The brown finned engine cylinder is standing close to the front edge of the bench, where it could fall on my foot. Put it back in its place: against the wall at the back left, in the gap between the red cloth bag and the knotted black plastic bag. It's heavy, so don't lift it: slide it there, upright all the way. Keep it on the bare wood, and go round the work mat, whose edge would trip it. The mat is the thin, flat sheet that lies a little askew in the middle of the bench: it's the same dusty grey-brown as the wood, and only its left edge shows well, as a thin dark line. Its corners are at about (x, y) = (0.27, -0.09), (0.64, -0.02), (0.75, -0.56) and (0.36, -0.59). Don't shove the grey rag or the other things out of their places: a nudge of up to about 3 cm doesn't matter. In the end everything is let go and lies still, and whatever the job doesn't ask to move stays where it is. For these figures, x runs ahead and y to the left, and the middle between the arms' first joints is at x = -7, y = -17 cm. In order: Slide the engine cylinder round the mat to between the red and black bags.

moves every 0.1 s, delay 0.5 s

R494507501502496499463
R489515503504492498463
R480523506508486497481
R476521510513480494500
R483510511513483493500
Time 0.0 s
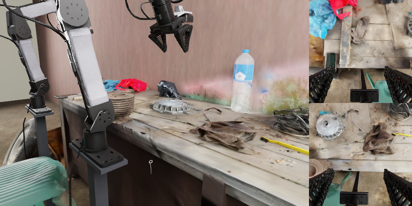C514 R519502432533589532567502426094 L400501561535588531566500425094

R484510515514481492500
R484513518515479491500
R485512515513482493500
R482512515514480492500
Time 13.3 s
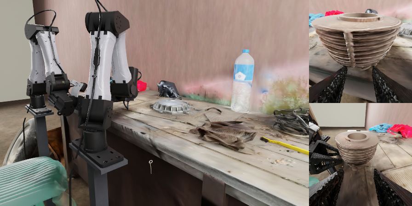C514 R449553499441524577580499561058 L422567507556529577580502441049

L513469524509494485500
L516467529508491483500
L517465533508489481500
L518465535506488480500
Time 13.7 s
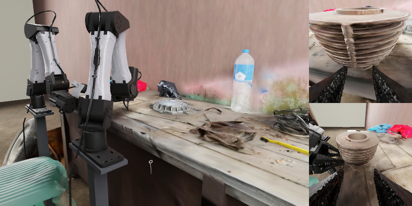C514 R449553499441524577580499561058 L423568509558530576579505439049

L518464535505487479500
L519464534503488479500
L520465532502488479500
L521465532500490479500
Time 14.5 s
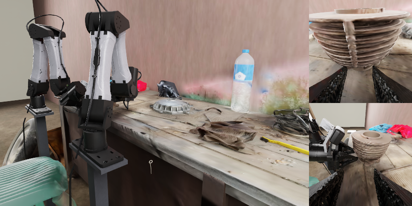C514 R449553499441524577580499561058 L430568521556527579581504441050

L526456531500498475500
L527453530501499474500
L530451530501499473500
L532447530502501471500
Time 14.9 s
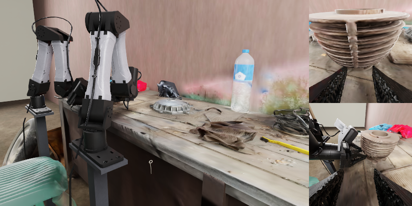C514 R449553499441524577580499561058 L435568528555526579581503442050

L534444531502502471500
L536444531502503472500
L537443530502503474500
L538443529503503474500
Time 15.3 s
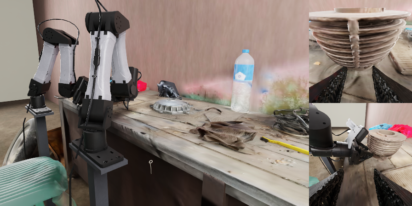C514 R449553499441524577580499561058 L439568535557527578580503440050

L539443528504503475500
L539443528505502475500
L540442529506502475500
L535442522506502474500
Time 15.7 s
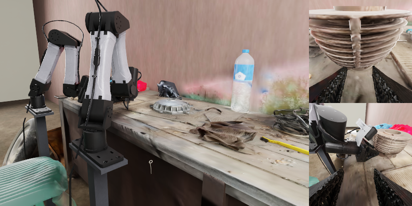C514 R449553499441524577580499561058 L443568543559529575578502438050

L535441522507501473500
L536440524508501473500
L539440527508500473500
L536439524508500473500
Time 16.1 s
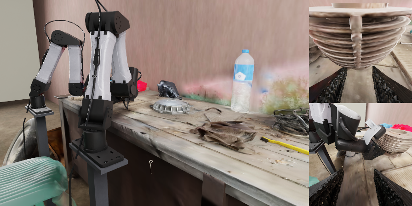C514 R449553499441524577580499561058 L448569549560531574577502436050

L500500500500500500500
L500500500
L497499500
L499494500500500497500
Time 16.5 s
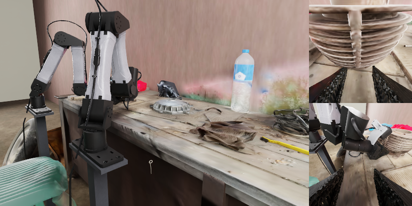C514 R449553499441524577580499561058 L452570553560531574577503437050

L500492500501500495500
L501490500501500495500
L501490500501500495500
L501490500501500495500
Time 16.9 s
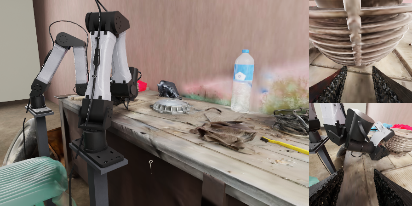C514 R449553499441524577580499561058 L452572554558534574577506437049

L501490500501500495500
L495474496502503492500
L489458492502506489500
L496460496503508487500
L512466501504511483500
L520471506504509483500
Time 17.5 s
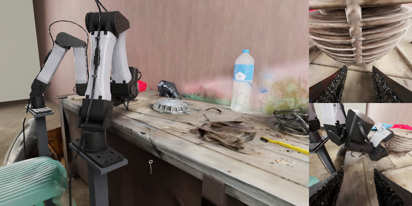C514 R449553499441524577580499561058 L452572554557534574578506437049

L519472506505507485500
L521462508506505483500
L523452512507504480500
L526448517507504478500
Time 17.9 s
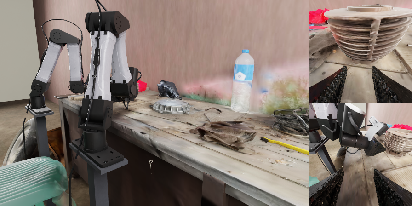C514 R449553499441524577580499561058 L447565554561529574577501436049

L530444522508505476500
L535441527508504476500
L533440526508502476500
L534437530509501475500
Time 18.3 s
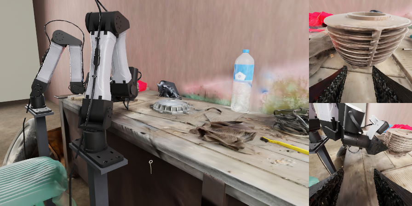C514 R449553499441524577580499561058 L448566554565528571574501433049

L528438527509499476500
L530436531510497475500
L526436529510495475500
L524436527510495475500
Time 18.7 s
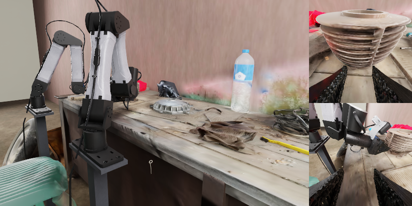C514 R449553499441524577580499561058 L451566556569529566569500427049

L527434530511495474500
L525434528511495474500
L525433527511495474500
L521433524511496474500
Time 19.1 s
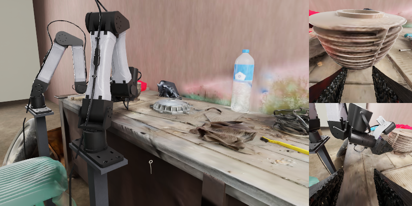C514 R449553499441524577580499561058 L455567558571529564567499426049

L519433522511496475500
L519433522511496475500
L519433522511496475500
L519433522511496475500
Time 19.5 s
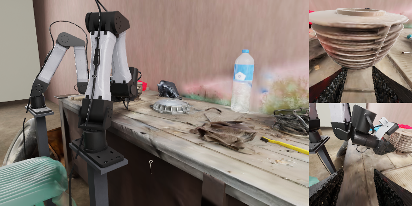C514 R449553499441524577580499561058 L457567560570529565568499427049

L519433522511496475500
L519433522511496475500
L519433522511496475500
L519433522511496474500
L519433522511496475500
L519433522511496475500
L500500500500500500500
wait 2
L501498501
L501498501
L501498501
L501498501
L501498501
L501498501
L502494499502496498500
L504491497504492496500
L506482502505491493500
L509474508505493489500
L513466513505496485500
L517458515505497482500
L521453520506498481500
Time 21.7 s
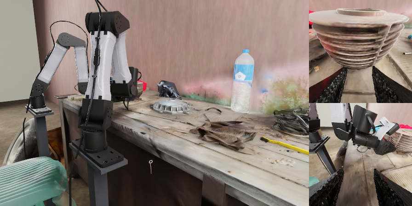C514 R449553499441524577580499561058 L456567560569529567570500428049

L525449525507500479500
L529447529507500479500
L531444533508499478500
L531442534508496478500
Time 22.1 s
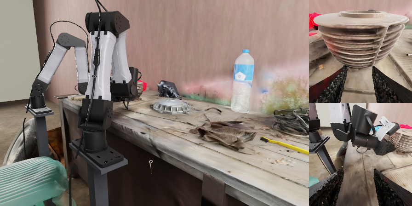C514 R449553499441524577580499561058 L456567560566528570572502431049

L531441534509495478500
L531440533509493478500
L526439528509493478500
L526439529508492478500
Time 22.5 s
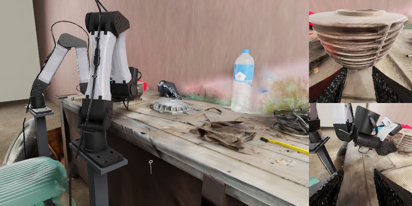C514 R449553499441524577580499561058 L459567563568528568571501429049

L527440530508489478500
L529440533508486477500
L525440530508487477500
L523439529507484477500
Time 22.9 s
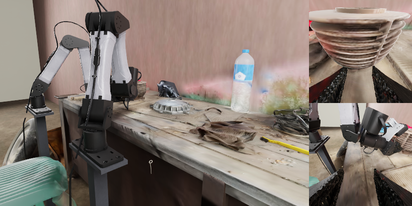C514 R449553499441524577580499561058 L464568567566528570572501431049

L522440529507481477500
L524442533506478476500
L523442537506477476500
L520443539506478476500
